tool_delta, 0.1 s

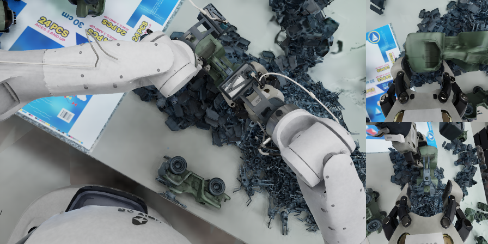R 269 644 257, -30 63 72, 65 -42 63, 81. L 194 728 349, 45 77 46, 70 1 -71, 76. Camera 882, 21 95 23, 98 -22 0

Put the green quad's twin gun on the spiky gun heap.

R497500486501500502460 L500500500500500500460
